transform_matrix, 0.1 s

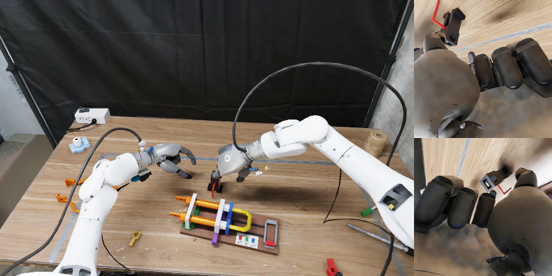R 564 -12 114, 56 -11 -82, -19 -98 0, 49, tips -77 -134 231, -74 -193 232, -31 -138 134, -12 -143 127, 7 -146 125. L 584 124 115, -6 -56 -82, 99 -11 1, 50, tips -57 142 221, -57 203 222, -18 147 127, 0 152 117, 17 159 112. Camera -65 50 836, 75 2 -66, 4 -100 1
right matrix: 0.808 -0.187 0.558 0.564 -0.154 -0.982 -0.107 -0.012 0.569 0.000 -0.823 0.114; gripper: 0.049; thumb: -0.077 -0.134 0.231; index: -0.074 -0.193 0.232; middle: -0.031 -0.138 0.134; ring: -0.012 -0.143 0.127; little: 0.007 -0.146 0.125
left matrix: 0.096 0.994 -0.057 0.584 0.818 -0.112 -0.564 0.124 -0.567 0.008 -0.824 0.115; gripper: 0.050; thumb: -0.057 0.142 0.221; index: -0.057 0.203 0.222; middle: -0.018 0.147 0.127; ring: 0.000 0.152 0.117; little: 0.017 0.159 0.112

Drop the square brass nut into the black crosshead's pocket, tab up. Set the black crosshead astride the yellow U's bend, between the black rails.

right matrix: 0.809 -0.186 0.557 0.566 -0.151 -0.983 -0.108 0.029 0.568 0.004 -0.823 0.110; gripper: 0.051; index: -0.073 -0.193 0.232
left matrix: 0.060 0.998 0.022 0.553 0.914 -0.046 -0.404 0.172 -0.402 0.045 -0.915 0.098; gripper: 0.054; index: -0.057 0.202 0.222; ring: 0.000 0.153 0.117
